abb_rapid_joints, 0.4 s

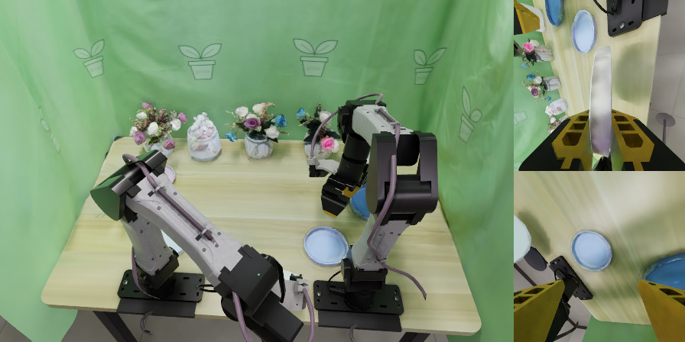R joints 4 85 64 -83 -8 -56, 189 -191 116, -25 13 -96, 83 -49 -28, 94. L joints -122 91 66 -80 -38 -29, -28 -11 131, 64 -15 -76, -76 7 -65, 13. Camera -392 -39 823, 69 6 -72, 7 -100 -2
T_ROB_R: MoveAbsJ [4.4,85.3,64.1,-82.9,-8.2,-56.0], vmax, fine, tool0;
T_ROB_R: g_MoveTo 93.6;
T_ROB_L: MoveAbsJ [-121.7,91.5,66.0,-79.9,-37.6,-29.3], vmax, fine, tool0;
T_ROB_L: g_MoveTo 12.8;

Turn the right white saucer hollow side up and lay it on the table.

T_ROB_R: g_MoveTo 93.9;
T_ROB_L: MoveAbsJ [-120.9,89.9,66.6,-79.5,-37.0,-29.0], vmax, fine, tool0;
T_ROB_L: g_MoveTo 0.0;
